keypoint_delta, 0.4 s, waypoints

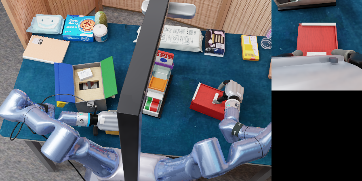R 370 1339 720, -58 77 27, 41 -1 91, 56, tips -23 69 136, -29 142 136, -29 83 76, -47 87 73, -63 88 64. L -100 1411 616, 7 96 27, 97 0 -24, 58, tips 33 70 137, 38 147 134, 36 85 76, 53 87 71, 71 91 66. Camera 1463, 0 87 48, 100 0 0

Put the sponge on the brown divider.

R500500500498500495502500504i500499500m500500500r500500500l500500500 L435401513514488520526504501t500500500i500500500
